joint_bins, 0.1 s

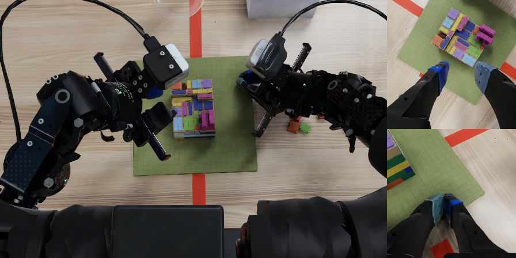R joints 29 27 -68 40 24 27 18, 318 -76 13, 41 67 -61, 85 -53 0, 0. L joints -3 -24 26 104 -23 -29 61, 248 42 109, 30 -47 -83, -85 -52 -1, 29. Camera -15 -2 849, 29 1 -96, -3 -100 -1

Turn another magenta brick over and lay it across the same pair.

128 128 128 128 128 128 128 0 117 121 143 120 123 118 113 81
